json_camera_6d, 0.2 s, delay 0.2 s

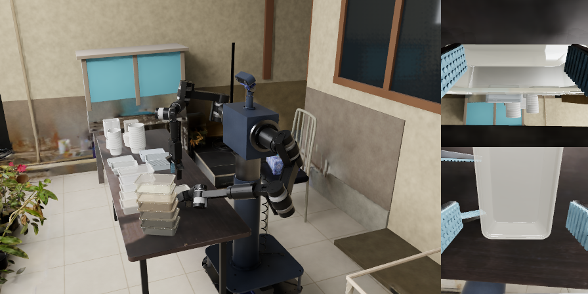R -241 159 2099, -1 94 33, -46 -30 83, 84. L -218 289 2091, -37 29 88, -89 15 -43, 81. Base. Camera 1009, 0 -94 -34
{"right": {"position": [-0.241, 0.159, 2.099], "rotation": [-0.886, 0.147, -0.439, -0.463, -0.298, 0.835], "gripper": 0.084}, "left": {"position": [-0.218, 0.289, 2.091], "rotation": [0.254, 0.945, -0.205, -0.892, 0.147, -0.428], "gripper": 0.081}, "base": [0.000, 0.000, 0.000]}

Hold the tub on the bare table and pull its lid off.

{"right": {"position": [-0.235, 0.173, 2.097], "rotation": [-0.888, 0.153, -0.434, -0.460, -0.300, 0.835], "gripper": 0.084}, "left": {"position": [-0.218, 0.289, 2.091], "rotation": [0.256, 0.945, -0.204, -0.891, 0.149, -0.429], "gripper": 0.084}, "base": [0.000, 0.000, 0.001]}
